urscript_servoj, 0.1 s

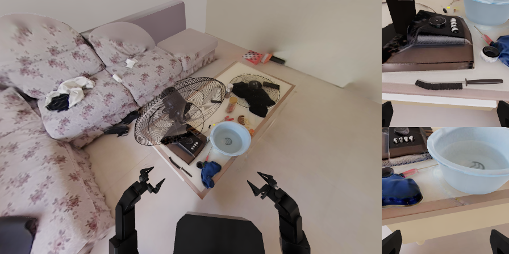R joints -18 24 3 -121 -46 13 69, 542 -158 159, 71 57 -41, 62 -78 0, 82. L joints 2 -51 22 96 72 -41 -55, 521 402 161, 74 -53 -40, -58 -81 0, 99. Torso joints 280. Base. Camera 420 162 908, 50 8 -86, 8 -100 -4
servoj([-0.3056, 0.4162, 0.0603, -2.1116, -0.8100, 0.2228, 1.2063]) # right
rq_move(45) # right
servoj([0.0303, -0.8916, 0.3899, 1.6803, 1.2540, -0.7114, -0.9589]) # left
rq_move(3) # left
set_torso([0.280])
set_base([0.000, 0.000, 0.0000])

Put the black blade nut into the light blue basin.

servoj([-0.3146, 0.4160, 0.0780, -2.1116, -0.7930, 0.2090, 1.2234]) # right
rq_move(46) # right
